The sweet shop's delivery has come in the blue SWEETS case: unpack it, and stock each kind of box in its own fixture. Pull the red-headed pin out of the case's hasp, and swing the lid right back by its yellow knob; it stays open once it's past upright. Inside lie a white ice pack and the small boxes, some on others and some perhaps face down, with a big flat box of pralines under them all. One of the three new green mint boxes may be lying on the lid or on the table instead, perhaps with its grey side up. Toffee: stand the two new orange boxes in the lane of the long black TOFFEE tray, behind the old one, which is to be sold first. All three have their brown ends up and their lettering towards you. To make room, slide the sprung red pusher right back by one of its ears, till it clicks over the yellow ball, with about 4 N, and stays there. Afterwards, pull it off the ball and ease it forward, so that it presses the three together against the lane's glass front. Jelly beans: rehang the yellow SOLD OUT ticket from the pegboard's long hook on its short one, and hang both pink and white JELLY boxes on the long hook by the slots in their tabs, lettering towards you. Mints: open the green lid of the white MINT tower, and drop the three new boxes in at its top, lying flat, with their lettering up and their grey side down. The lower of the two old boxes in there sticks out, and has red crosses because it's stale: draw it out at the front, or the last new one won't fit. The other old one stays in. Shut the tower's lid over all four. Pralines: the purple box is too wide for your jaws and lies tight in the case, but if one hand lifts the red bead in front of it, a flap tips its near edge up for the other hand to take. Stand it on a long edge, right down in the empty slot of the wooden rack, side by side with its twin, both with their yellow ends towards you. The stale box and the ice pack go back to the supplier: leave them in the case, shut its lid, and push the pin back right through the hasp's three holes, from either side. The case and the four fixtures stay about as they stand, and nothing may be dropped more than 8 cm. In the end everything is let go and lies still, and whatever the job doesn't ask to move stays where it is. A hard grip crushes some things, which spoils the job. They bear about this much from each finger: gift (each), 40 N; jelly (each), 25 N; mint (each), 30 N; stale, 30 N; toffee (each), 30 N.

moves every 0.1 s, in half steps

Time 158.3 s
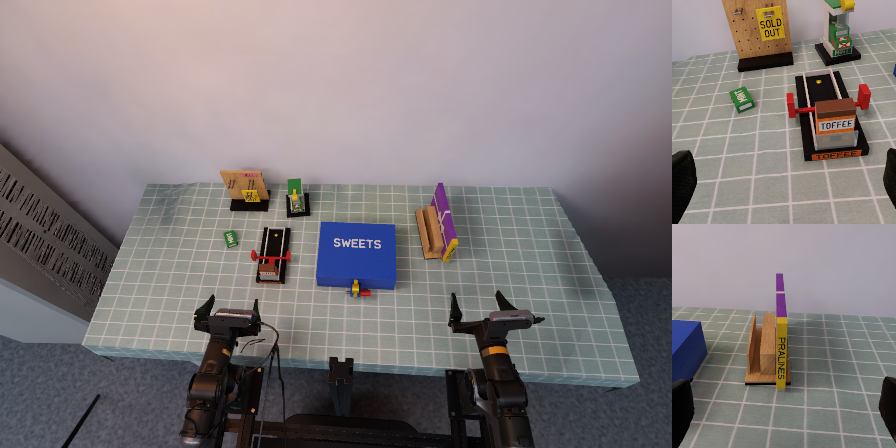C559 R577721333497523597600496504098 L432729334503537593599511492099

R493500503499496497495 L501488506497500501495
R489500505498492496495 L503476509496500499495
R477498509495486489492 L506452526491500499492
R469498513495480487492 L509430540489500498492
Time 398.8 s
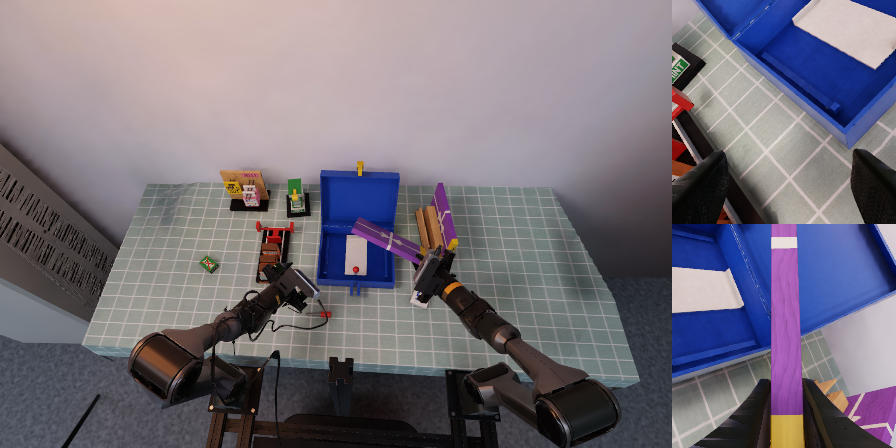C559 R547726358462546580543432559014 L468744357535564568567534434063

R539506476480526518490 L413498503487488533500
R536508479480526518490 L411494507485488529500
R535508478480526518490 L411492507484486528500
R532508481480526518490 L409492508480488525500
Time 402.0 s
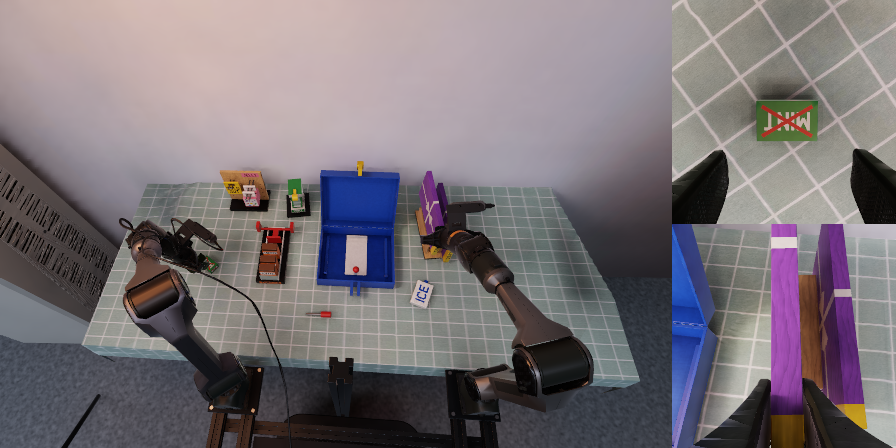C559 R563724377495577563600501507014 L396748371516597520579500439063

R508514513
R508514510
R509512508
R508512506
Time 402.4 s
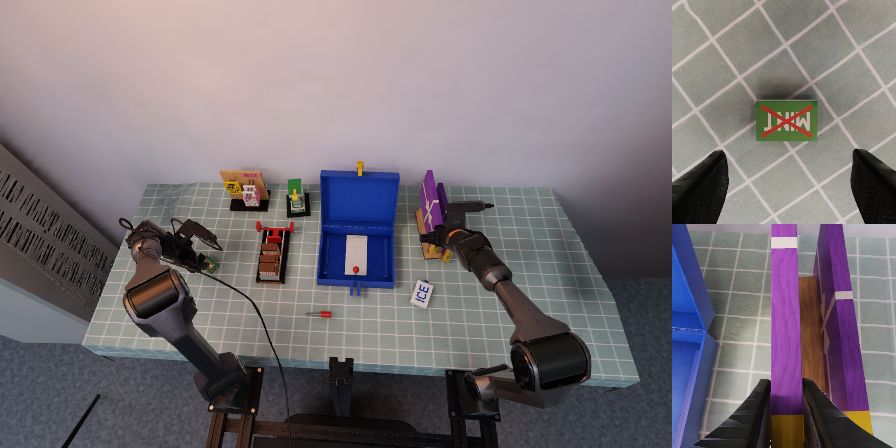C559 R563725379495577563600502506014 L396748371516597520579500439063

R508512503497500493490
R509512501496500495490
R509512501496498495490
R507512500496498495490
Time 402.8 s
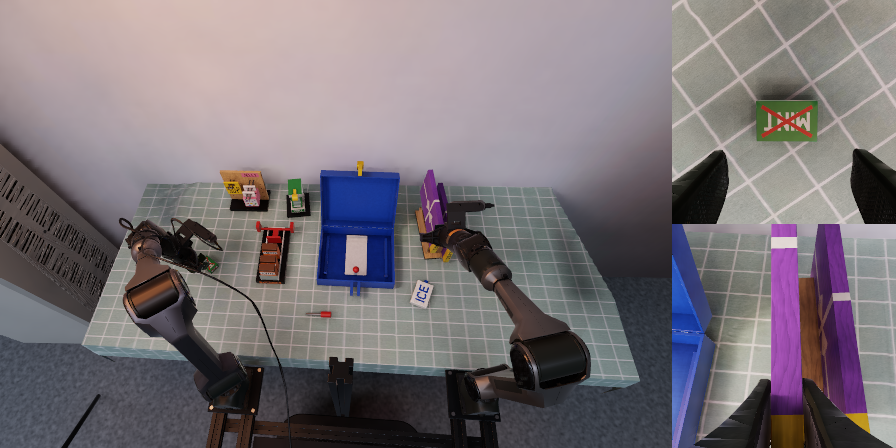C559 R564725379495577563600502505014 L396748371516597520579500439063

R506510499
R506506499
R506504499
R503502499
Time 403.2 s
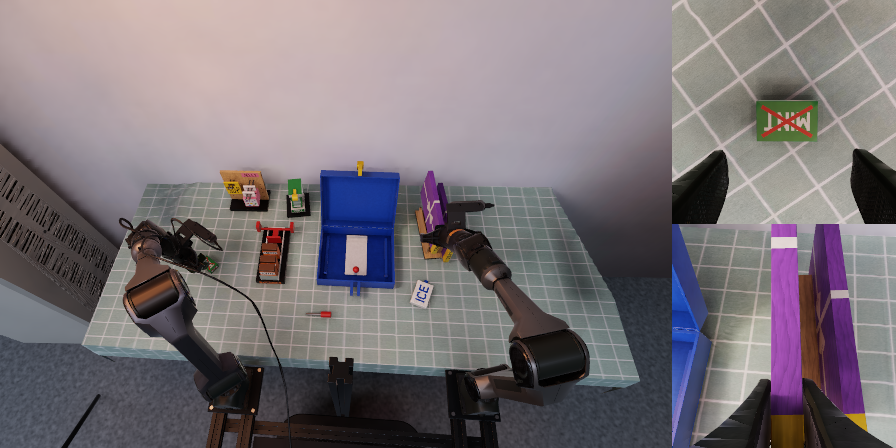C559 R564726379496578563600501505014 L396748371516597520579500439063

hold
hold
hold
R501504498 L502510501
R502504497 L504518505
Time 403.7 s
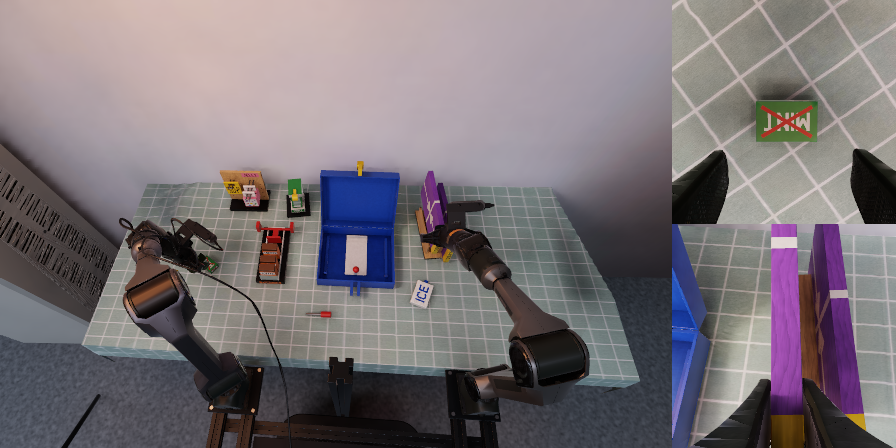C559 R564726379496578563600500505014 L396749371516597520579499439063

R501508496 L508536510
R502510497 L510552514
R500514500 L510564517
R499514502 L515568517
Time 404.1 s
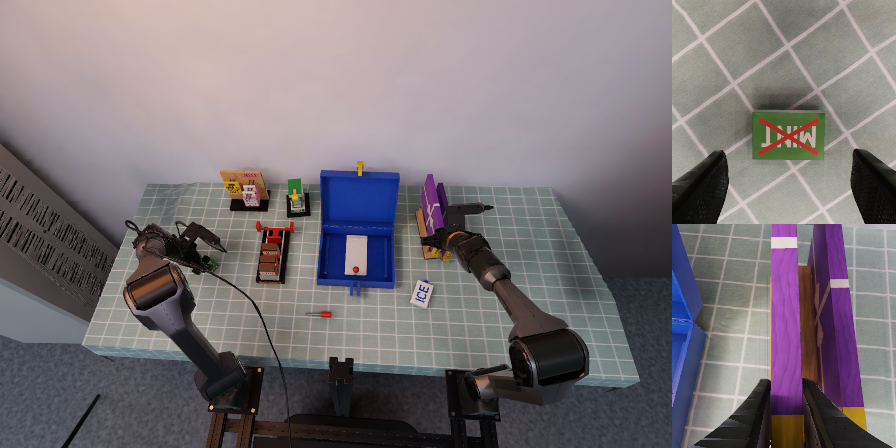C559 R565728378497579562600499506014 L397756373517597520580498440063

R498514503 L513558513
R498514503 L510548510
R498512503 L507532507
R499508502 L508522503
